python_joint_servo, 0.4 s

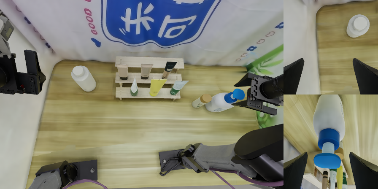R joints -50 95 86 -79 -1 63, 211 -428 167, 3 -2 -100, -92 39 -4, 75. L joints 6 67 79 -57 7 17, 292 254 287, 72 -4 -69, -18 -97 -14, 87. Camera 85 -20 663, 31 -9 -95, -11 -99 6
right.servo_j([-0.875, 1.663, 1.506, -1.381, -0.012, 1.099])
right.gripper.move(0.075)
left.servo_j([0.107, 1.165, 1.386, -0.991, 0.119, 0.305])
left.gripper.move(0.087)

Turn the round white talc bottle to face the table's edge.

right.servo_j([-0.848, 1.644, 1.711, -1.537, -0.122, 0.758])
right.gripper.move(0.083)
left.servo_j([-0.120, 1.553, 1.622, -1.193, 0.071, 0.725])
